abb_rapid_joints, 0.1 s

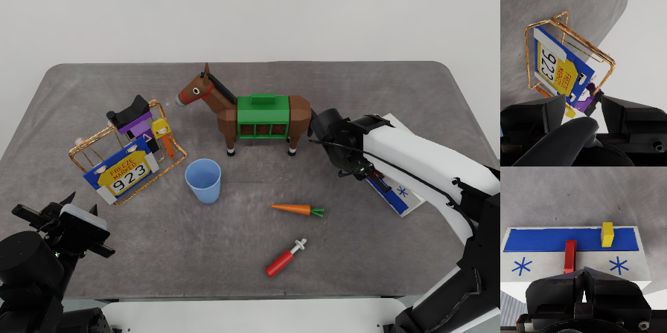R joints 23 101 71 -53 41 80, 351 -271 110, 33 -56 -76, 86 50 0, 0. L joints 7 14 18 -23 0 55, 232 329 176, 93 11 -36, 22 60 76, 42. Camera -5 8 695, 52 -1 -85, -1 -100 0
T_ROB_R: MoveAbsJ [22.9,100.7,70.7,-53.4,40.7,80.4], vmax, fine, tool0;
T_ROB_R: g_MoveTo 0.0;
T_ROB_L: MoveAbsJ [6.7,13.7,17.9,-23.3,-0.1,54.6], vmax, fine, tool0;
T_ROB_L: g_MoveTo 42.4;

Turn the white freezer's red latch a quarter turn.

T_ROB_R: MoveAbsJ [21.8,100.6,70.0,-51.8,40.6,78.8], vmax, fine, tool0;
T_ROB_L: g_MoveTo 42.5;
